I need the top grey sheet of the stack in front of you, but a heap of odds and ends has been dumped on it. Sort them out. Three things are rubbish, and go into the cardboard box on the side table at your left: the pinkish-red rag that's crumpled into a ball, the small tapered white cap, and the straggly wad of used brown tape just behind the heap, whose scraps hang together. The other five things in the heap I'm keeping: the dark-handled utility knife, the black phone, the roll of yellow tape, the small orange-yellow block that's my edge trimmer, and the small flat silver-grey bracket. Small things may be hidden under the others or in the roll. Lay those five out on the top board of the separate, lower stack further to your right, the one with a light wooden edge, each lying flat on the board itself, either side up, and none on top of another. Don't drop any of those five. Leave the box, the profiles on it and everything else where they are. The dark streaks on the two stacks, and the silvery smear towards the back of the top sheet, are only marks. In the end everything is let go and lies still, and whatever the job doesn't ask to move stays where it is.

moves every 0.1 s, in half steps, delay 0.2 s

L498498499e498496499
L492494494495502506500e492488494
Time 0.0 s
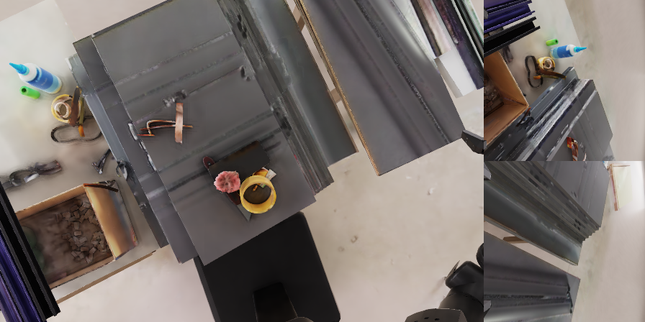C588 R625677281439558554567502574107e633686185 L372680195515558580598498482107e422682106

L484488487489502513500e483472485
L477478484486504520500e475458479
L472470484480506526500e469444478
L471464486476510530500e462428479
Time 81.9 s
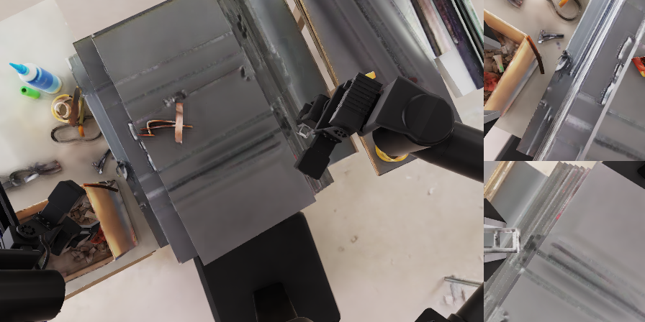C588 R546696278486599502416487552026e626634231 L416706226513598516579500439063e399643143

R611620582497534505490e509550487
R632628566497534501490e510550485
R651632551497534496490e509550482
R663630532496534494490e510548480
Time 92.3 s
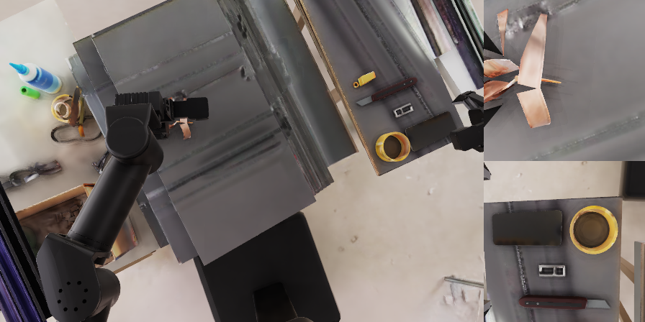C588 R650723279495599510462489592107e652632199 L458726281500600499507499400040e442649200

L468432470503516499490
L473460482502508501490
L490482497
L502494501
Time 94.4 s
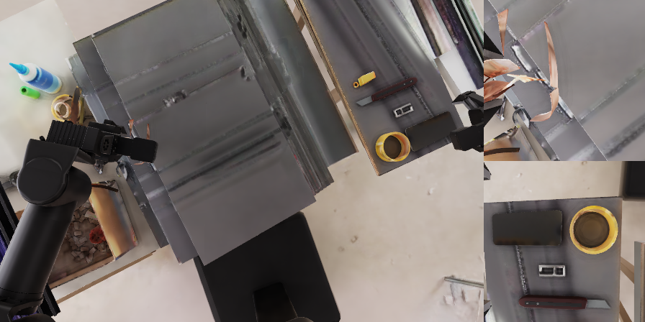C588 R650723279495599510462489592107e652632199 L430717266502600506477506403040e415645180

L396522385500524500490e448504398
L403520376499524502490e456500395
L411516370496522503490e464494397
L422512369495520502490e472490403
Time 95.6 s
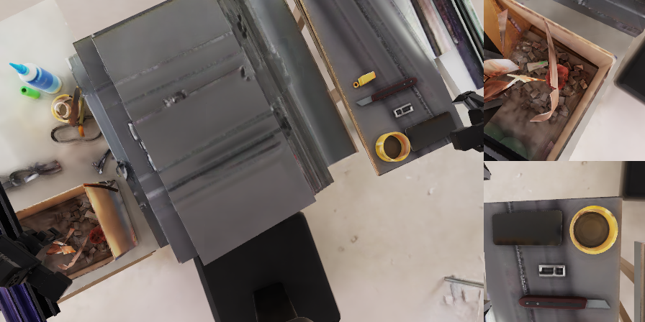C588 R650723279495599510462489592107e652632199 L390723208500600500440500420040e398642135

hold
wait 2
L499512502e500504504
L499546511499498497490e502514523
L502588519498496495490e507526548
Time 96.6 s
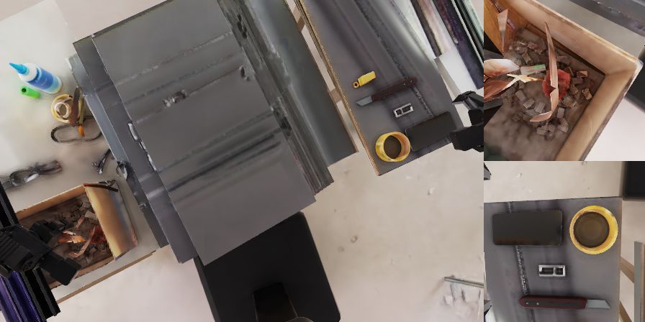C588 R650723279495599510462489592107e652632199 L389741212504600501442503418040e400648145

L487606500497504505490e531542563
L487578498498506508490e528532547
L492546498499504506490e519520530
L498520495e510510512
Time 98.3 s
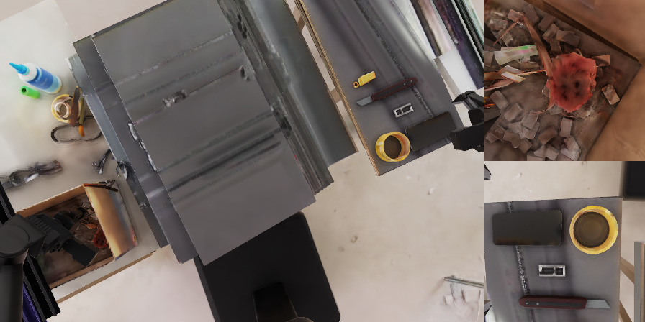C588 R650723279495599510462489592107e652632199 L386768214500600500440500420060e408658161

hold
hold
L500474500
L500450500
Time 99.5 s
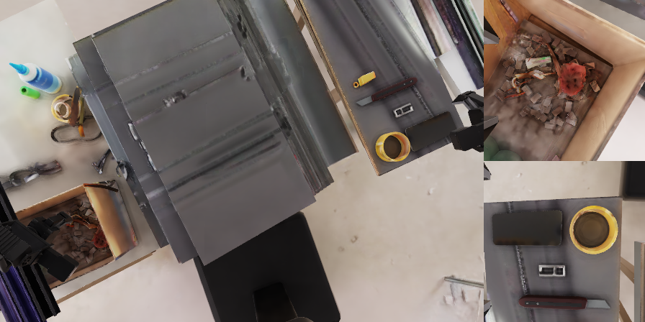C588 R650723279495599510462489592107e652632199 L386736213500600498440499420082e400644147

L496390507
L499390506
L499434506
L499476506
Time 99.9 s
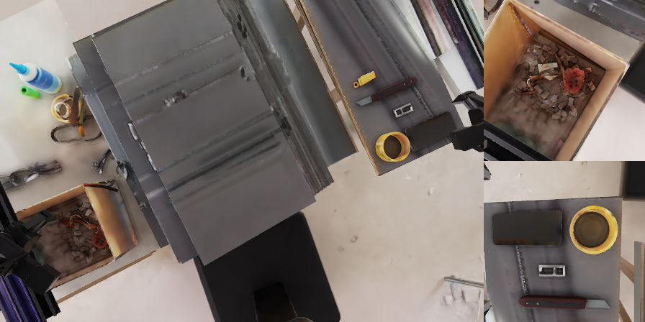C588 R650723279495599510462489592107e652632199 L386715213500600499440499420106e398638142

hold
hold
hold
hold
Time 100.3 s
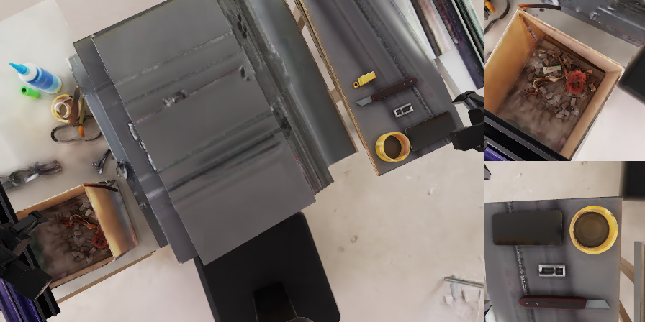C588 R650723279495599510462489592107e652632199 L386709214500600500440500420106e398636140

hold
hold
hold
hold
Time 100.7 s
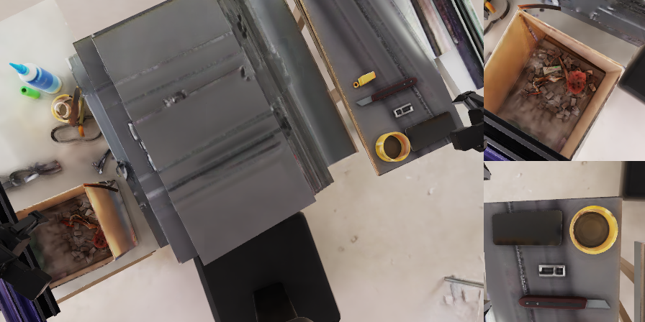C588 R650723279495599510462489592107e652632199 L386709214500600500440500420106e398636140

hold
hold
hold
hold
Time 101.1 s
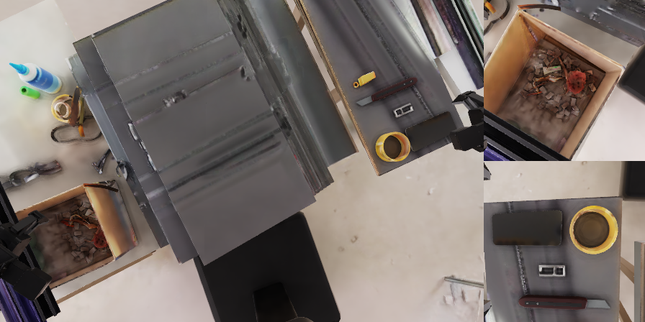C588 R650723279495599510462489592107e652632199 L386709214500600500440500420106e398636140

hold
hold
hold
hold
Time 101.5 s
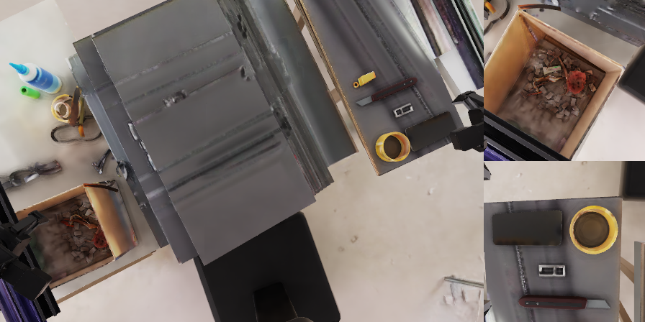C588 R650723279495599510462489592107e652632199 L386709214500600500440500420106e398636140

done
